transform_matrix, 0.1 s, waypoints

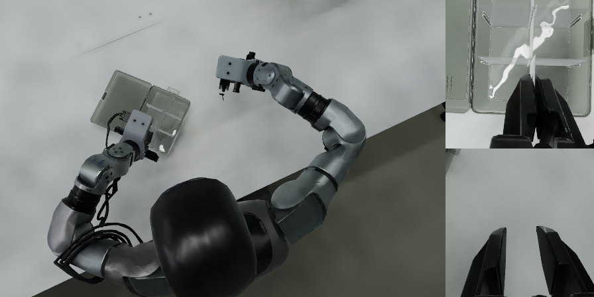R 361 -158 109, 59 43 -69, 77 -55 32, 24. L 292 86 67, 37 -39 -84, -73 -68 0, 1. Camera 94 -35 846, 11 -5 -99, -39 -92 0
right matrix: 0.243 0.773 0.586 0.361 0.717 -0.550 0.428 -0.158 0.653 0.316 -0.688 0.109; gripper: 0.024
left matrix: 0.572 -0.731 0.371 0.292 -0.617 -0.682 -0.393 0.086 0.540 -0.004 -0.842 0.067; gripper: 0.001

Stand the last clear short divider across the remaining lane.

right matrix: 0.242 0.773 0.586 0.362 0.722 -0.547 0.423 -0.158 0.648 0.321 -0.691 0.109
left matrix: 0.577 -0.733 0.360 0.291 -0.621 -0.680 -0.389 0.087 0.530 0.001 -0.848 0.063; gripper: 0.000
